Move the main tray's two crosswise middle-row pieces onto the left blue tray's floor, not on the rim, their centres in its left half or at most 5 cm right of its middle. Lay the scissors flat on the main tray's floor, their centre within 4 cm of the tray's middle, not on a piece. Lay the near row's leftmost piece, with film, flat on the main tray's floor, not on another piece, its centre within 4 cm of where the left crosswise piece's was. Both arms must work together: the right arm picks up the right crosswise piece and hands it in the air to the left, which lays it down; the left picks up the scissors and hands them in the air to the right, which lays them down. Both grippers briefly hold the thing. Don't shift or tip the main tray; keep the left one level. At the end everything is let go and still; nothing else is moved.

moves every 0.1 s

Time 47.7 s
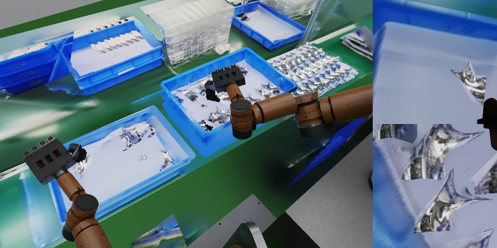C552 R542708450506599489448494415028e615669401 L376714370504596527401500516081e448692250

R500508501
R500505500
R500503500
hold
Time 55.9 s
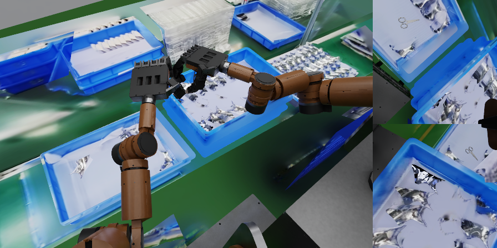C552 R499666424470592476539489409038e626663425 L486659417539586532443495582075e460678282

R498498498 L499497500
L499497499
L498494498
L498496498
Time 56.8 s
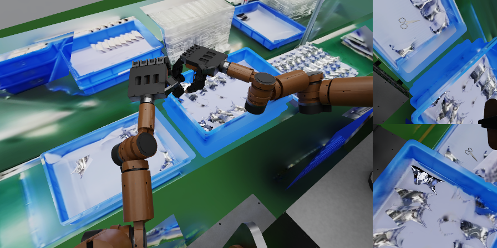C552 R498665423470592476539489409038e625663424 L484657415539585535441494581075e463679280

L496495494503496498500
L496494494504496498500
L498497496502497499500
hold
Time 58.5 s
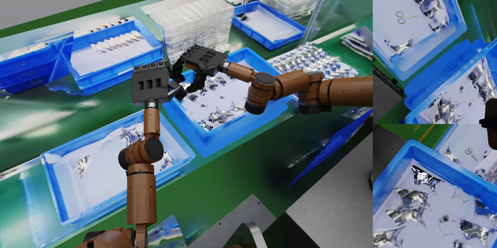C552 R498665423470592476539489409038e625663424 L486660416538584539438492578070e463679279

L501502501500500500494
L501501500500500500494
L502502500500500500489
L502502500500500500490
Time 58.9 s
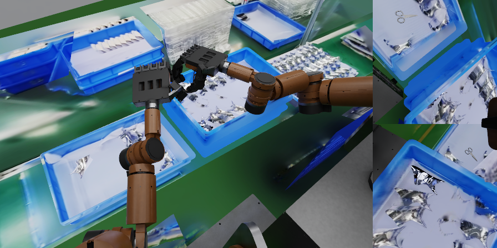C552 R498665423470592476539489409038e625663424 L486661417538584539438492578054e463679279

L503502499500500500488
L503503499500500500489
L503503499500500500488e496500499
L502503499500500500492
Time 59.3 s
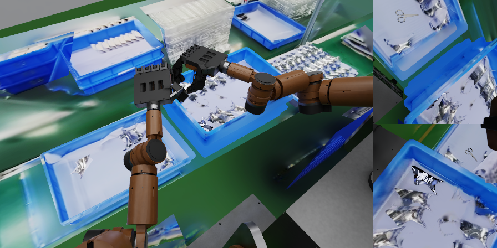C552 R498665423470592476539489409038e625663424 L487662416538584539438492578036e463680279

L503502499
hold
hold
hold
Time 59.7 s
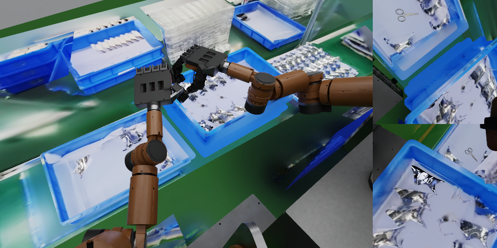C552 R498665423470592476539489409038e625663424 L487662416538584539438492578034e462680278

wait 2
R500499500500500500511
R501498500500500500511
R502498500500500500513
R501498500500500500510
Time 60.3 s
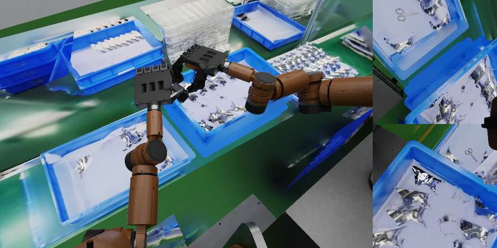C552 R499665423470592476539489409055e625663425 L488662416538584539438492578034e462680278

R501497500500500500515
R502496501500500500512e500505495
R504491502500500500511e501505496
R506488502499500500506
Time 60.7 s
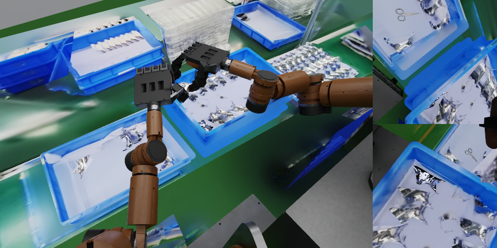C552 R500663423470592476539489409075e625664423 L488662416538584539438492578034e462680278

R509484504
R511481506
R510483506
R508486505
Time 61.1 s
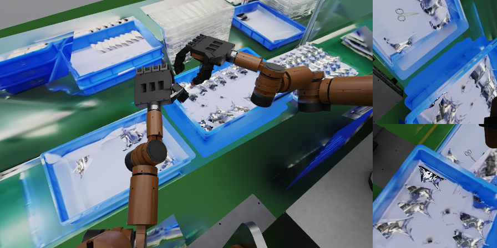C552 R504655425470592475539488409077e626662426 L488662416538584539438492578034e462680278

R504493503e500503497
R500498501e499505495
hold
hold
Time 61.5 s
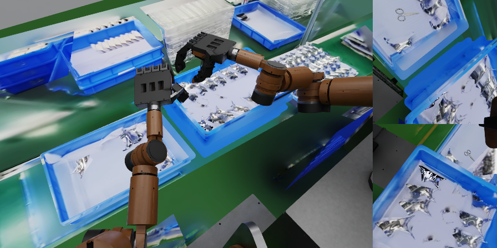C552 R505654426470592475539488409077e626663426 L488662416538584539438492578034e462680278

hold
L488499495
L477498490
L462501482502497500500
L452503475503493501500
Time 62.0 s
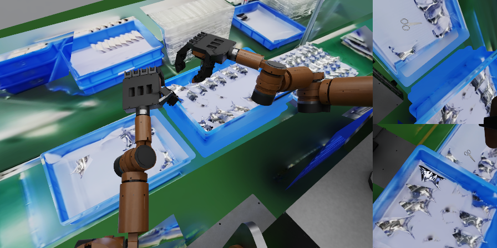C552 R505654426470592476539488409077e626663425 L475662410537583542436491576034e456683272

R506509494497500497495 L450511471502492501500
R511518489494500493495e499508490 L450517468502492500500
R515528483490499489490e497509488 L451521466500491501500
R519534478486499486490 L452523465499491502500
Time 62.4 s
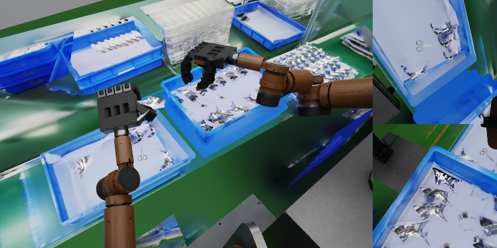C552 R510664421483592465537473411060e625665422 L454668397530582548426489567034e449689257

R521536477486500485488 L453526464498492501500e481507460
R520536477486500485490 L455528464497492501500
R517536480487500484495 L457528464497492501500
R515536484487500483495 L457529463497492501500
